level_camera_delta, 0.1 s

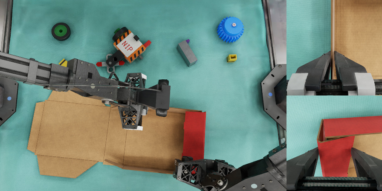R 158 727 -31, -12 97 21, -98 -15 10, 54. L 25 744 132, 43 90 -1, -8 3 -100, 3. Camera 786, 2 98 22, 100 -2 0

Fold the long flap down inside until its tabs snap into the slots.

R497497498499500501501 L500500500500500500497
